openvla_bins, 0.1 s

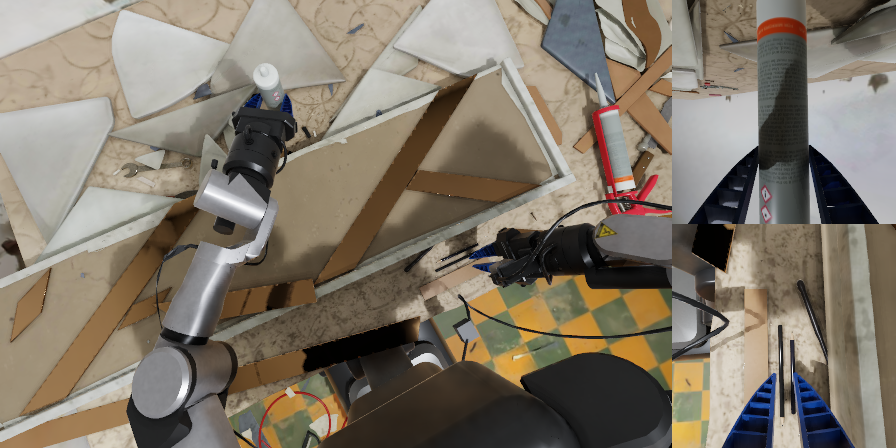R 338 88 698, -45 21 86, -41 -91 1, 17. L -134 -270 620, 8 -86 51, -100 -9 2, 47. Camera 795, 0 -10 -100

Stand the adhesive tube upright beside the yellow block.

128 128 128 128 128 128 41 127 129 138 128 129 128 6
